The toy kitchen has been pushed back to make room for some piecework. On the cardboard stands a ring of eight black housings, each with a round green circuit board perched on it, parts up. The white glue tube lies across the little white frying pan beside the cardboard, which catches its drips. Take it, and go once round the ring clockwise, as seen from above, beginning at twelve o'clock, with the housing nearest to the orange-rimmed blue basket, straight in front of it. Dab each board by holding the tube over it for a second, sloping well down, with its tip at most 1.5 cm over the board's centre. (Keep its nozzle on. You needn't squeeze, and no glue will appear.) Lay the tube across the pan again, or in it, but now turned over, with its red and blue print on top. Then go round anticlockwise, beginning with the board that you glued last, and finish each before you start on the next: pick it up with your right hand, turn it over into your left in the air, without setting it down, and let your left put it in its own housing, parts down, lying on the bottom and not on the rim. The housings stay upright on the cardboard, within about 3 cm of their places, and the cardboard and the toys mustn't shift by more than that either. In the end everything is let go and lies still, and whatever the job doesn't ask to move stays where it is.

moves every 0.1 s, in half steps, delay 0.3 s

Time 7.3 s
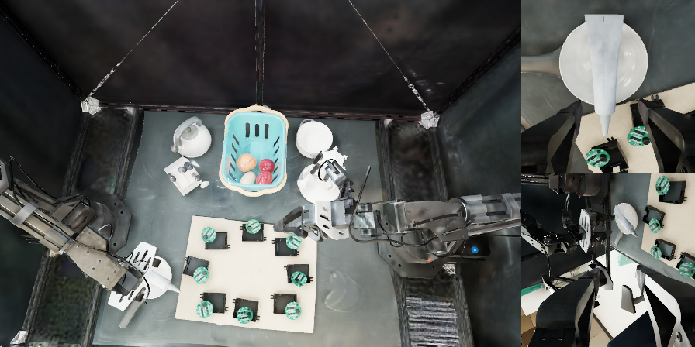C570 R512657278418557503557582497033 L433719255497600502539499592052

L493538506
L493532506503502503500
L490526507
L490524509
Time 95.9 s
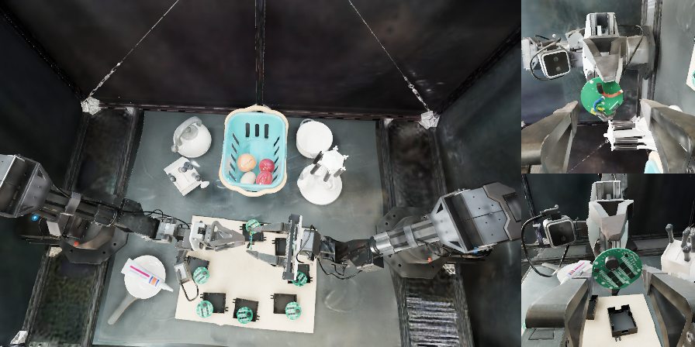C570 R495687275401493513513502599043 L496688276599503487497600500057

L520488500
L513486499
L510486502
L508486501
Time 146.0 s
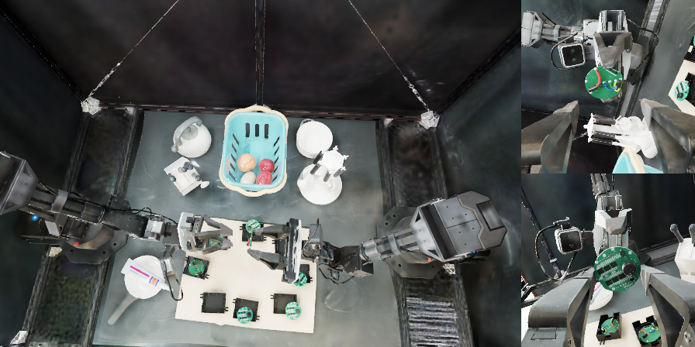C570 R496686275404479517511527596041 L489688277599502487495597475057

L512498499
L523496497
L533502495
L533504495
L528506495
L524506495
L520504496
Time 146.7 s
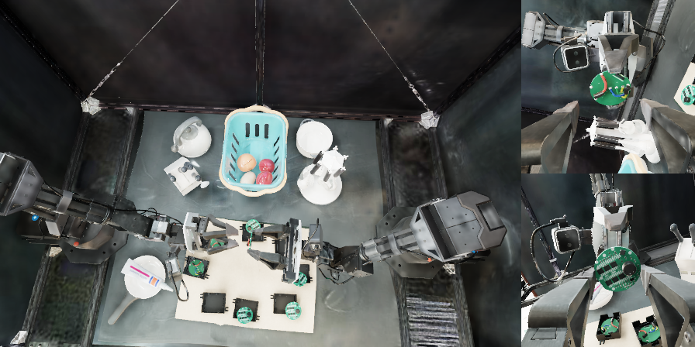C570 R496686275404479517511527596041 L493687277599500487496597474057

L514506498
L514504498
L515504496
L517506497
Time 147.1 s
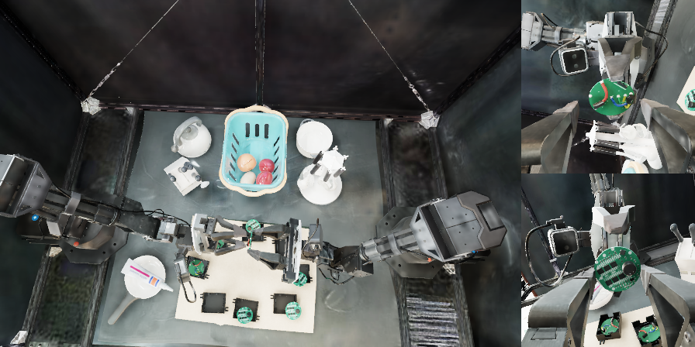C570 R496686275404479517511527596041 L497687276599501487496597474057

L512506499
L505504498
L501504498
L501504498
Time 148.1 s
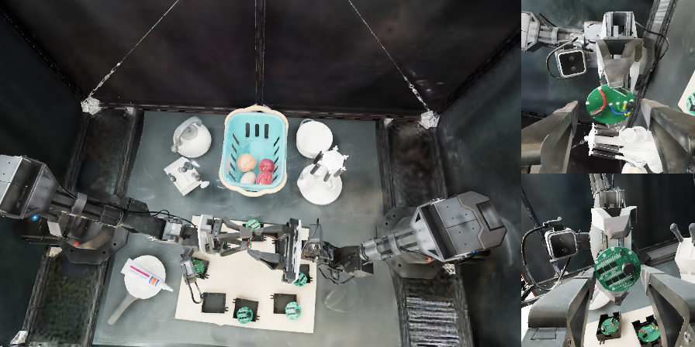C570 R496686275404479517511527596041 L500687276599501487496597475057

L500500500500500500475
L500500500500500500475
L500500500500500500486
L500500500500500500490
L498500499500500500490
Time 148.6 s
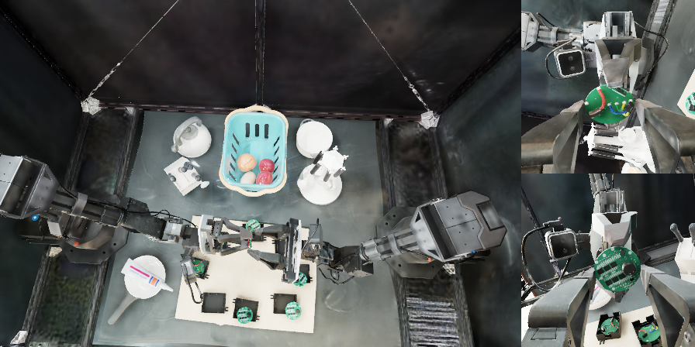C570 R496686275404479517511527596041 L500687276599501487495597475045

L500500500500500500490
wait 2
R500502500500500500515
R500502500500500500515
R500502500500500500510
hold
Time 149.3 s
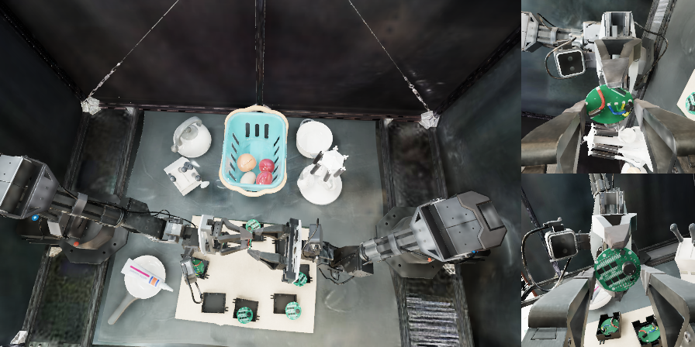C570 R496686275404479517511527596043 L500687276599501487495597475043

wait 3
R514502504
R525506507
R550514511498498499500
R567516512496496498500
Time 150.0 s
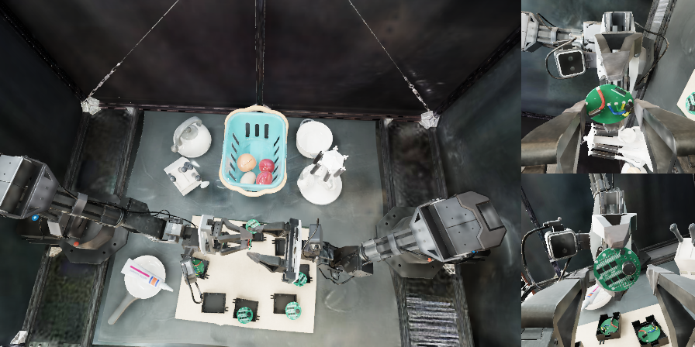C570 R496686275404479517511527596054 L500687276599501487495597475043

R561516496490490493495 L497502497498500505490
R547520479485484489495 L494508493496502509490
R529526456480476482500 L488512484491504520490
R516532444477474479500 L483516475490506528490
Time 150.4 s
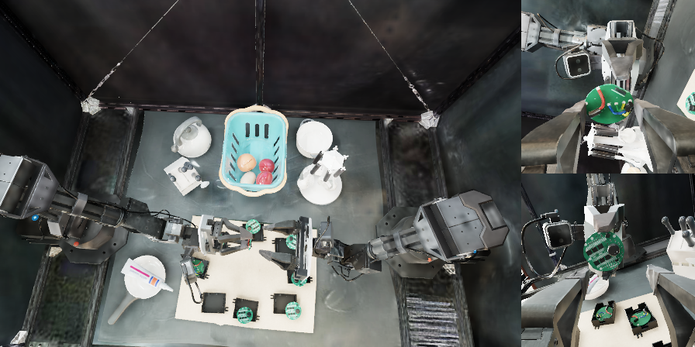C570 R504690277403481516510528595054 L500688276599502487495597475043

R510532439475474473500 L478520466487508534490
R507532440475474472500 L477522463485508537490
R508530442476476470500 L477524463487506538490
R509532445477478468500 L475522463489506539490
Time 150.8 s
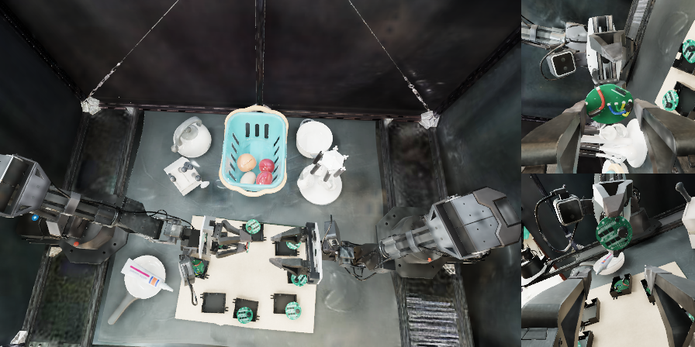C570 R508695270400493505502540592050 L498692274598516485480593470043

R508528447478480466500 L475524463488504541490
R507524446478480466500 L475524463490502542490
R501520448478484466500 L475524463493502541490
R499516449481486465500 L476522461493502541490
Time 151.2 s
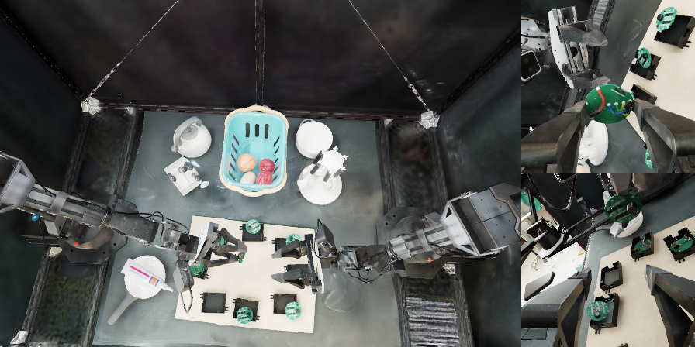C570 R510702261401513491499553585050 L494698268590538480457582463043

R500514452483488464500 L476522461493500541490
R500510452486488463500 L475524463495498541490
R497508457489492462500 L475528463498498543490
R497506462492494459500 L474532464500498544490
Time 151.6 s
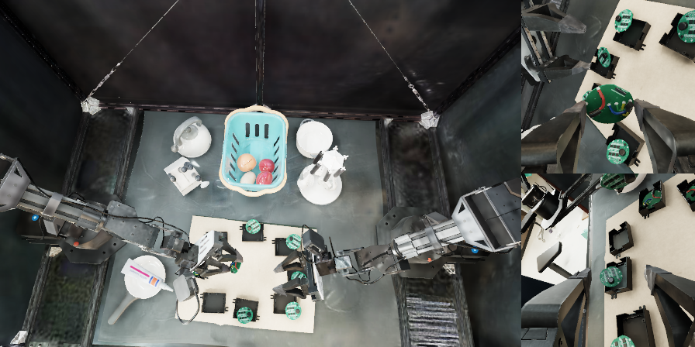C570 R511708253408534480506564577050 L489704262577560478437566459043

R498504464495496458500 L472532464503498543490
R499500469498498460500 L473532462503496543490
R497496472500500461500 L473532462505494542490
R498496475501504459500 L472532464507496543490
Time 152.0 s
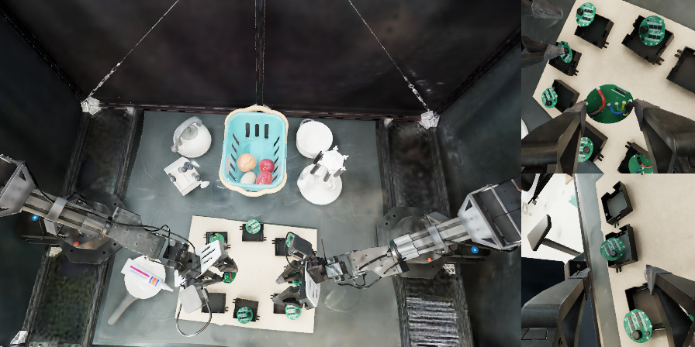C570 R512713247421555473521566572050 L484710256559577478423546455043

R498498479501506459500 L472532464510494542490
R498498484504506458500 L472530464510494542490
R499496487506508463500 L474528464511494538490
R498494490508508468500 L475524467511494534490
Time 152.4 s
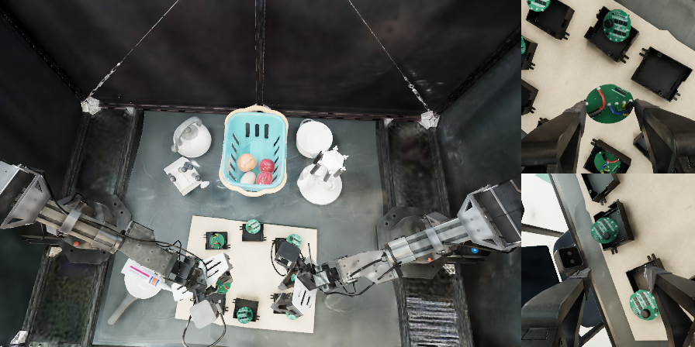C570 R512714243438574475540558571050 L479716251537591483416525452043

R497492492508506477500 L481518474510496526490
R497490492507504485500 L484514477509498519490
R495488491503502493500 L488510482508498517490
R494490493502500496500 L488508484507500514490
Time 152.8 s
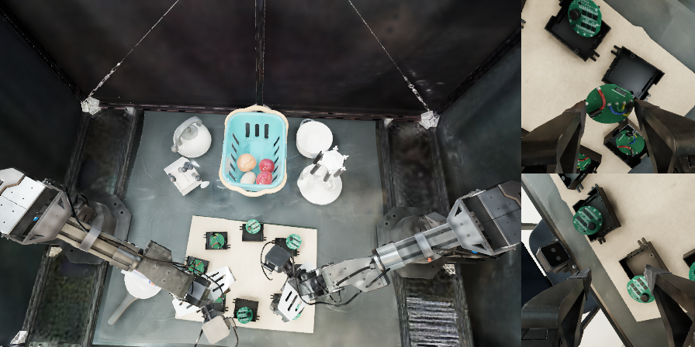C570 R513716242455587481556544570050 L474721245516598490415509448043

R493488492501500498500 L489506484508500512490
R492490494501502498500 L491504485507500510490
R492490494 L491504485507500510490
R494488493 L491504485507500510490
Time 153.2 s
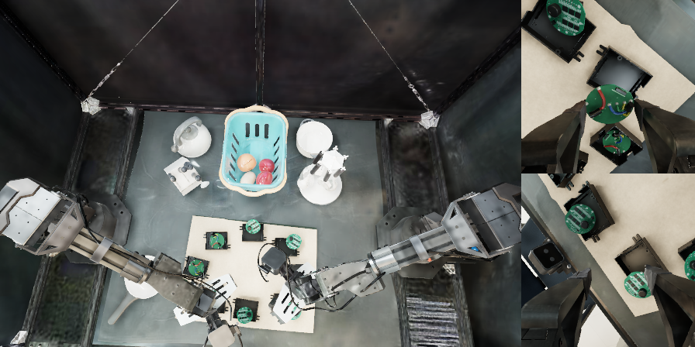C570 R514716242461591484560538570050 L472724243506600495416502446043

R496492494 L491500490505500509490
R497494497 L496496494
R497494497 L498494495
L500494496
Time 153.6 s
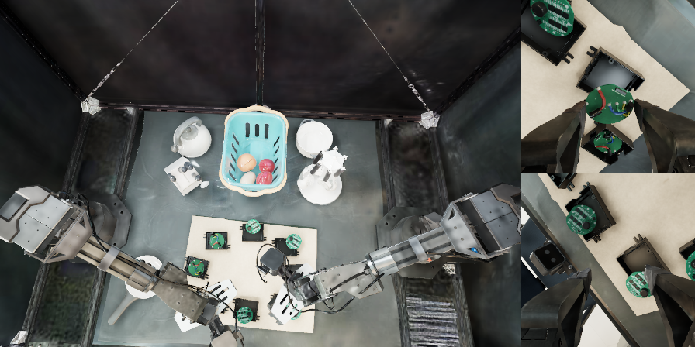C570 R513715242461591484560538570050 L470726241499600499417498444043

L498494495
L498494495
L498496495
L499496497
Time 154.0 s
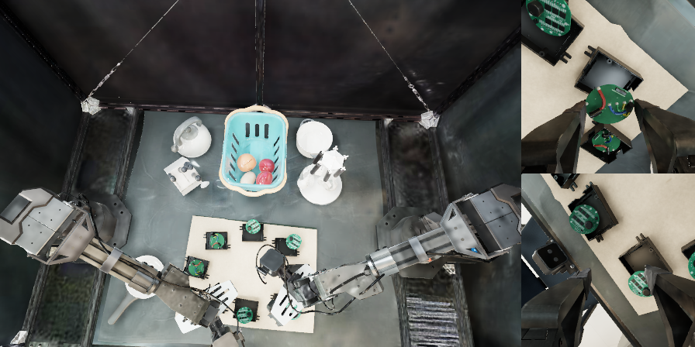C570 R513714241461591484560538570050 L470726241497600500417498444043

hold
hold
hold
hold
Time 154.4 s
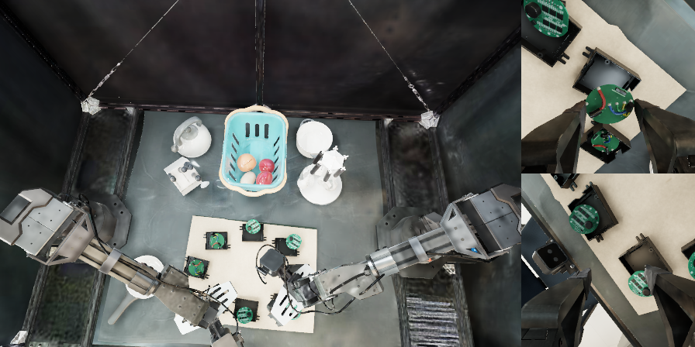C570 R513714241461591484560538570050 L470726240497600500417498444043

hold
L502496501
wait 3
L500510500499502497490
L502520501
L497530501502504501490
L494536504503504503490
L491540505505504504490
L489542506504504506490
L487540505504504506490
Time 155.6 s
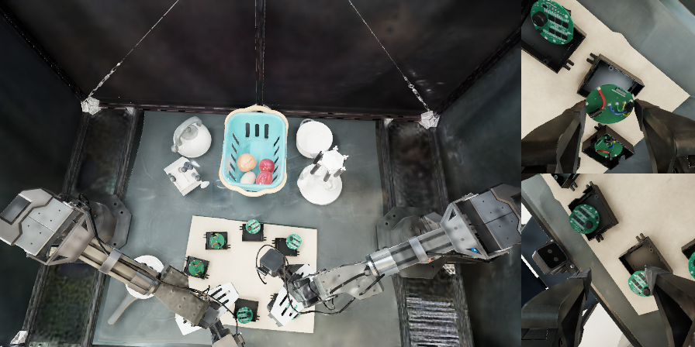C570 R513714241461591484560538570050 L472726239500600498416499445043

L489534506502502505490
L489532506
L488536508504500506490
L488534508504500506490
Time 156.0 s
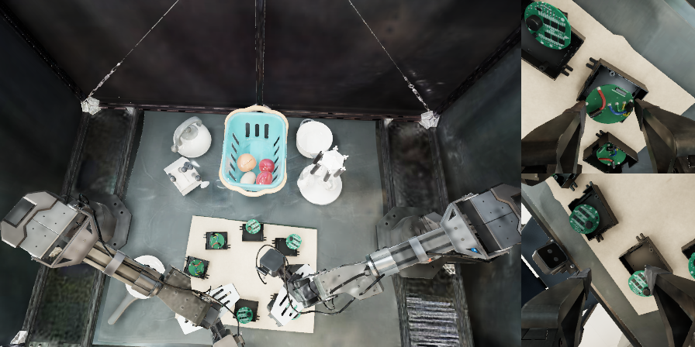C570 R513714241461591484560538570050 L472730239500600499415500447043

L488530508504500506490
L489522506
L488522508504500506490
L488522508504500506490
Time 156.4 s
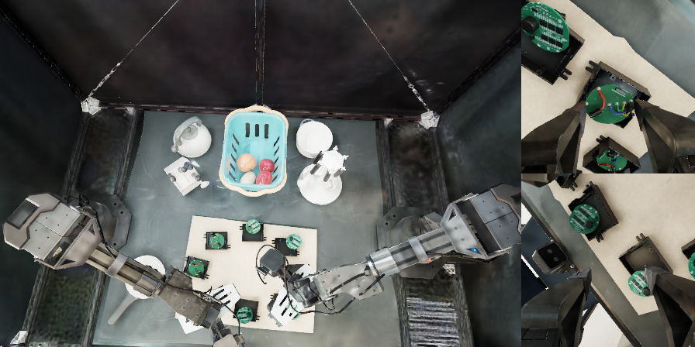C570 R513714241461591484560538570050 L472732239500600499415500447043

L489520506
L489516504
L492510503
L495504502
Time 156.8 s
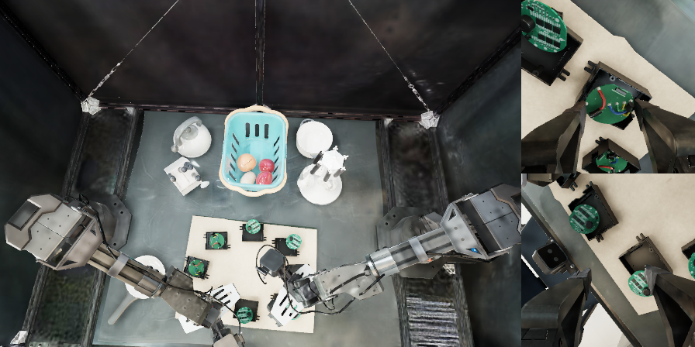C570 R513714241461591484560538570050 L472733240499600500415499447043

hold
hold
hold
hold
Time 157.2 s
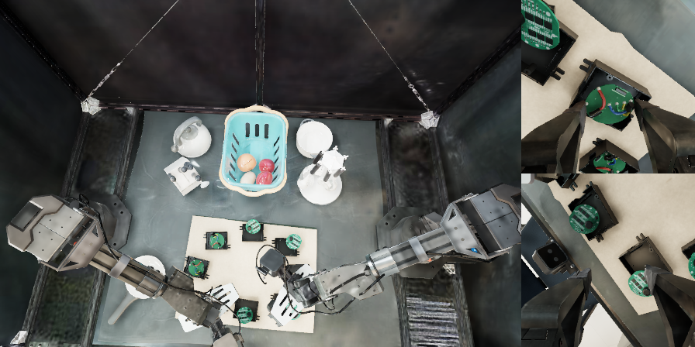C570 R513714241461591484560538570050 L470735240498600500415498447043

L500500500500500500514
L500500500500500500505
hold
hold
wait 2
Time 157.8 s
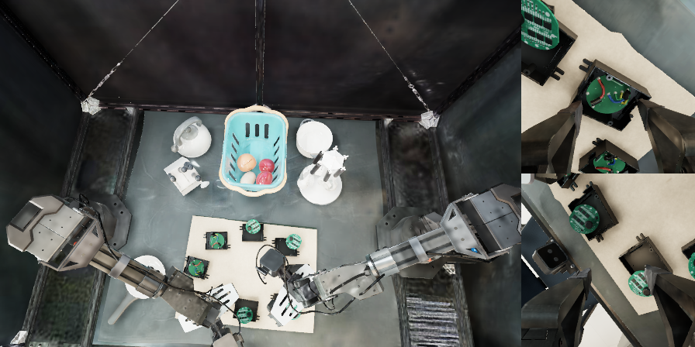C570 R513714241461591484560538570050 L470735240498600500415498447050

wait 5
L500490500
L502480501
L506456511496502494510
L510432522494504489510
L515422544492506479506
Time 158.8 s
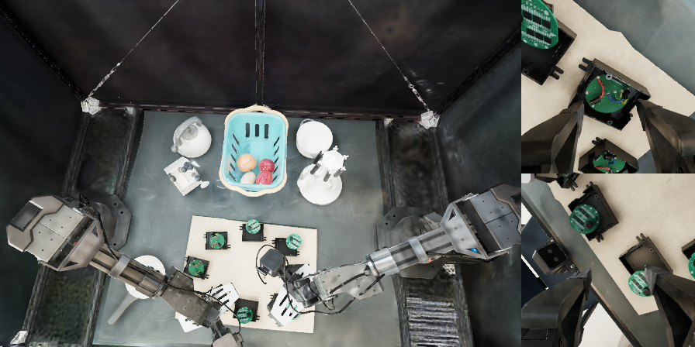C570 R513714241461591484560538570050 L470735240497600501415498447048

L515430564492506474500
L516438566490506474500
L515442568491506472500
L515446570493506471500
